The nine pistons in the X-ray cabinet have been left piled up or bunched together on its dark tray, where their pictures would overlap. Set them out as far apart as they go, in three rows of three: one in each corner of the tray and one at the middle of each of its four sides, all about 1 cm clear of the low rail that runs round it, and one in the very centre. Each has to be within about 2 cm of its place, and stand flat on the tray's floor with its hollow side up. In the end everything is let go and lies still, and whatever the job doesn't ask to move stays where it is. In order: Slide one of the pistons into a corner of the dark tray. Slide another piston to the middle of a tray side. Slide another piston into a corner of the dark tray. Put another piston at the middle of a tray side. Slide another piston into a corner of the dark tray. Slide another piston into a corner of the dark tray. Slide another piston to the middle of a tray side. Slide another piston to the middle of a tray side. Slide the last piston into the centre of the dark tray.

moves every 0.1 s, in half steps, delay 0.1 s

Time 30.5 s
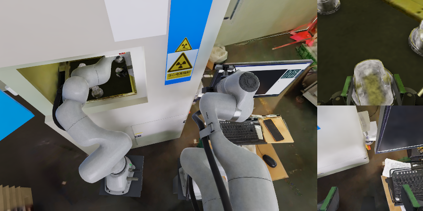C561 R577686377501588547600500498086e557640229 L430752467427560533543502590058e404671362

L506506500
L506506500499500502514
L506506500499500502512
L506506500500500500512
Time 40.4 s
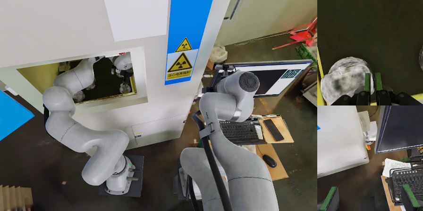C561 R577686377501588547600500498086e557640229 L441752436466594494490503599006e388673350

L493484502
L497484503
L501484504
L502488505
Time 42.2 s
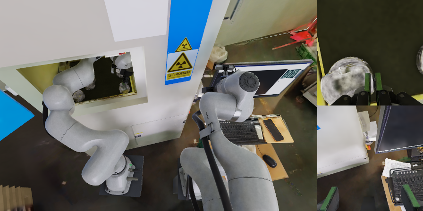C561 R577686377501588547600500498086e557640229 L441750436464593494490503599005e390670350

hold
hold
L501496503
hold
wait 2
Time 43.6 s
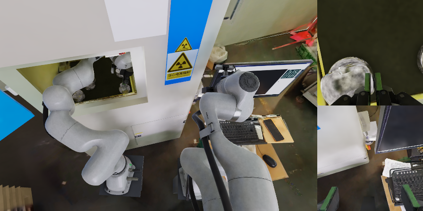C561 R577686377501588547600500498086e557640229 L441750436465594494491503600006e389671350

L502510505501500503516
L502510505501500503508
L502510505
L502510505
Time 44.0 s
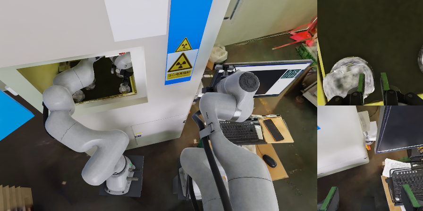C561 R577686377501588547600500498086e557640229 L441750436465594494491503600023e389671350

L501510504
L501510504
L501506504
hold
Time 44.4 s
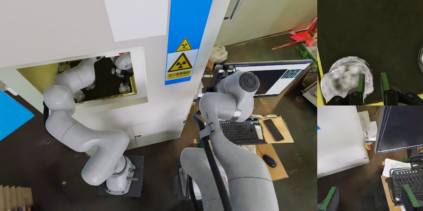C561 R577686377501588547600500498086e557640229 L441752436464593494491503600023e390671351

hold
L499480502
L497462501
L480448502
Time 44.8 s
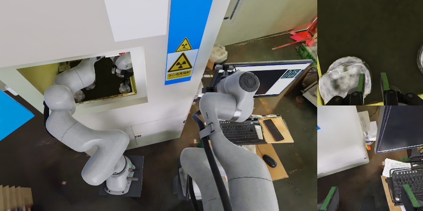C561 R577686377501588547600500498086e557640229 L441751437464593494491503600023e390671351

L460440499
L411442494497500501540
L367448491498502499540
L334452488498502499540
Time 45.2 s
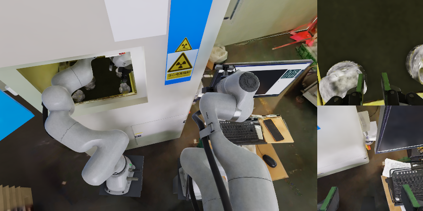C561 R577686377501588547600500498086e557640229 L436746440465594496490500599029e388670348

L319456489499502497540
L320460492501504498536
L329462497503506497527e457478417
L339462500503508497519e466480427
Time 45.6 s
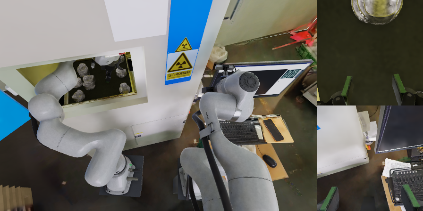C561 R577686377501588547600500498086e557640229 L409741440466594495488501599062e380669337

L340460503503508499511
L363468503502508501500
L387476502502506501500
L434490500500506500500
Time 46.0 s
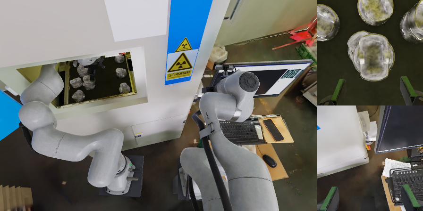C561 R577686377501588547600500498086e557640229 L385737440468595498489499599078e375668328

L468504499499506502500
L491510501499506502500
L500510500499506502500
L503504499
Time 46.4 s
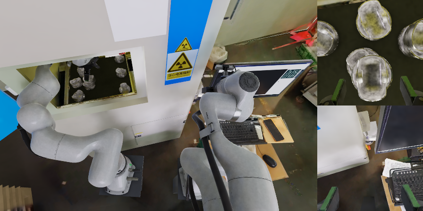C561 R577686377501588547600500498086e557640229 L379738441468595498489499599078e374668326

hold
hold
hold
hold
hold
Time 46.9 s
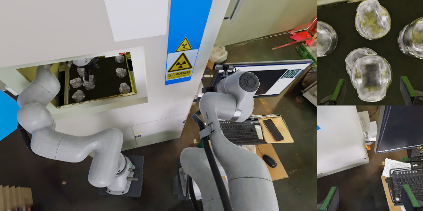C561 R577686377501588547600500498086e557640229 L379738441468595498491499600078e374669326

hold
L497498497
L497498497
L497498497
L497498497
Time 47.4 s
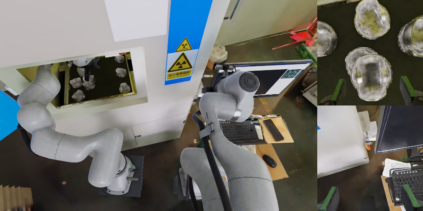C561 R577686377501588547600500498086e557640229 L379738441468595498492499600078e374669326

hold
hold
hold
hold
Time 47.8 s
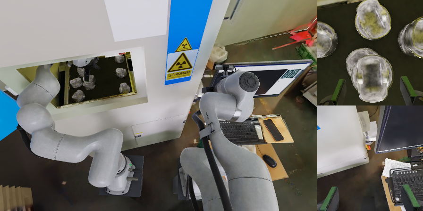C561 R577686377501588547600500498086e557640229 L379738440468595499492499600078e374668325

hold
L500504500497500501500
L498510499495502502500
L496518499495502502500
L496526499
L496530501
L497530501
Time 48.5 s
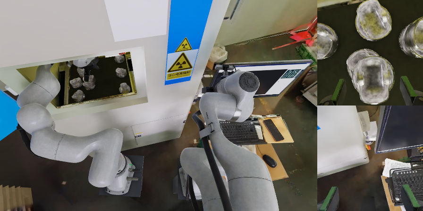C561 R577686377501588547600500498086e557640229 L378739440467594498493500600078e374668325

L499524504
L502520507
L502516507
L504514508
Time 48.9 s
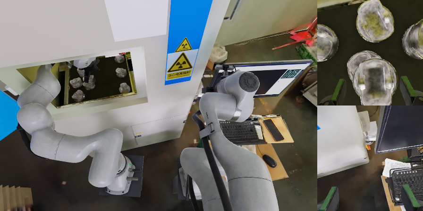C561 R577686377501588547600500498086e557640229 L378741439466594497493500600078e374669325

L504512508
L504512508
L504512508
L504510508
L502508505
L501504504
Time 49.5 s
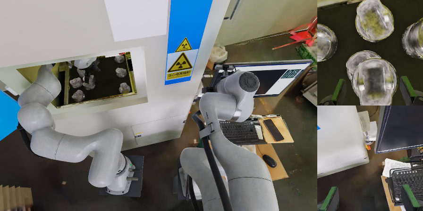C561 R577686377501588547600500498086e557640229 L378742439466594497494501600078e374669326

L501502504
L499502504
hold
hold
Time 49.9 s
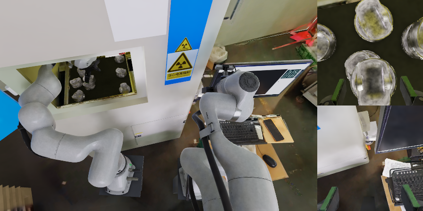C561 R577686377501588547600500498086e557640229 L378743440466594497493501600078e374669326

hold
hold
hold
hold
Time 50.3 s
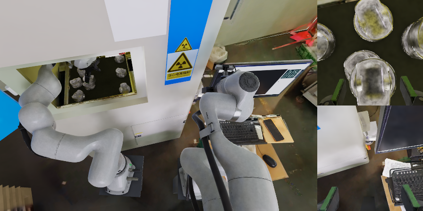C561 R577686377501588547600500498086e557640229 L378743440467594497493501600078e374670327

hold
L501498498499500502460
L501498498499500502460
L501498498499500502460
L501498498500500500460
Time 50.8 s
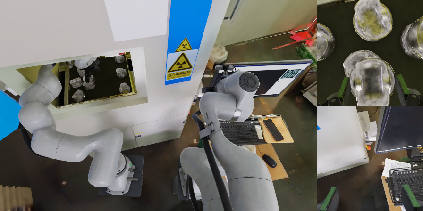C561 R577686377501588547600500498086e557640229 L378743440467594497493501600062e374670327

L499498497500498500460
L499498497500498500460
L499498497500498500460
L499498497500500500460
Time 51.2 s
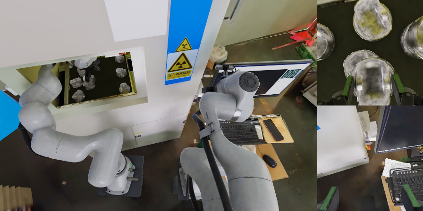C561 R577686377501588547600500498086e557640229 L378743441467594497493501600056e374670327

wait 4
L499488497
L499478497
L512460485499496502490
L523446472
L552452444497488501490
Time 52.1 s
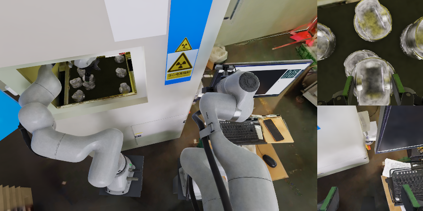C561 R577686377501588547600500498086e557640229 L379741440466594497492500600056e374669326

L576464417495484502490
L592500395494482504490
L599530382494480506490
L585558390495482507490
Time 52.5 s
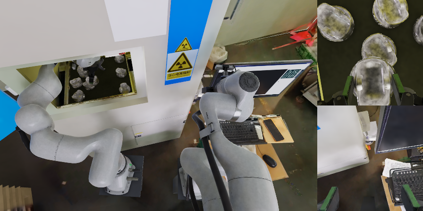C561 R577686377501588547600500498086e557640229 L391738430467594493483501599056e373667323

L571572402496484505490
L542564430497490503490
L522552455497494501490
L508532477e500488487
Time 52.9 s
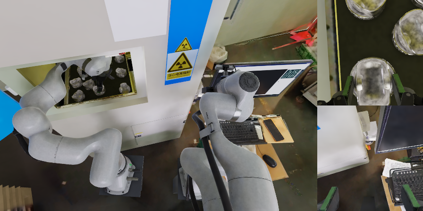C561 R577686377501588547600500498086e557640229 L399746419465593489477503597056e372667321

L503520491e501486490
L501512496
L501506496
L501504496
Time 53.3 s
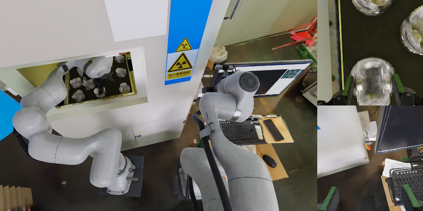C561 R577686377501588547600500498086e557640229 L400749418465593488476503597056e372667320

L501504496
L500504494
L498502495
L498498495
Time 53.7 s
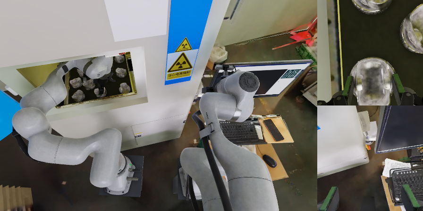C561 R577686377501588547600500498086e557640229 L400750418466593489476502597056e372667320

hold
hold
hold
hold
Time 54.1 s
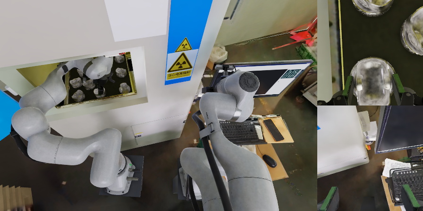C561 R577686377501588547600500498086e557640229 L400749417465593489476502597056e373665319

hold
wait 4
L501508503
L502514501
L502516501
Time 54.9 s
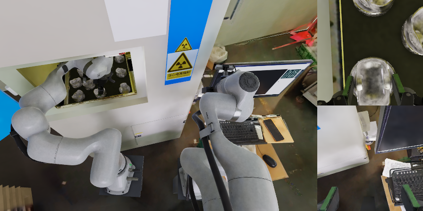C561 R577686377501588547600500498086e557640229 L400750417465593489476503597056e373665319

L503518503
L503512503501500498514
L504508506501502498513
L504506506500502500513
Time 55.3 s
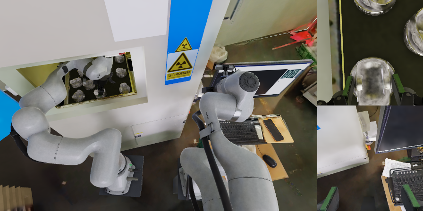C561 R577686377501588547600500498086e557640229 L400751417465593488476503597059e373665319

L504506506500502500508
L504506506
L504506506
L502506505
